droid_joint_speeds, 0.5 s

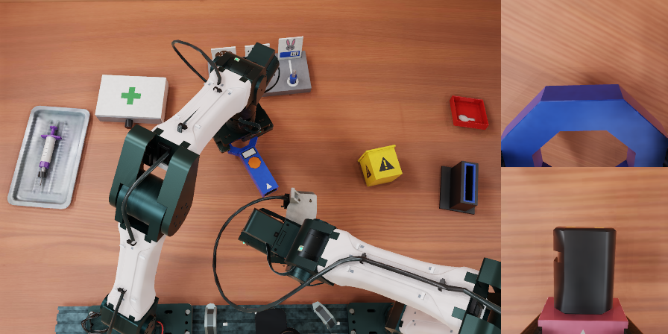R joints 63 84 46 -45 14 66, 153 -47 54, 27 -1 -96, -8 -100 -1, 36. L joints -29 129 102 -67 -1 -55, 369 56 44, -5 4 -100, 46 -89 -5, 72. Camera 22 29 897, 32 1 -95, -1 -100 -1

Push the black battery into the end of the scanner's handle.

[-0.18, 0.04, 0.14, 0.03, -0.12, -0.72, 0.75, -0.04, -0.06, 0.02, -0.08, -0.03, 0.09, 0.37]
